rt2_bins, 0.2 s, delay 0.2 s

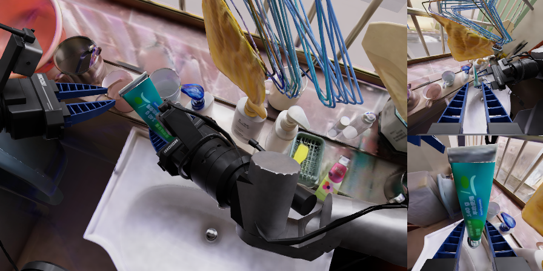R 356 202 234, 34 78 -53, 92 -38 3, 41. L 323 280 353, 63 -62 -46, -52 -78 34, 31. Camera 165 34 859, 31 13 -94, 39 -92 0

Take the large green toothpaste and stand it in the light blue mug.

0 128 128 128 128 128 128 255 143 112 115 127 130 129 175
